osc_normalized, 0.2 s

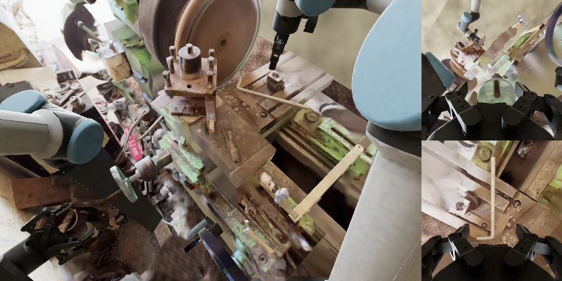R 570 -26 176, 0 0 -100, -99 -12 0, 85. L -134 227 46, 95 -33 -1, -23 -64 -74, 85. Camera -73 -130 603, 48 27 -84, 49 -87 0

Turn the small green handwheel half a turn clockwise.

[0.000, 0.000, 0.000, 0.000, 0.000, 0.000, -1.00, 0.018, 0.047, -0.155, -0.068, -0.143, 0.007, -1.00]
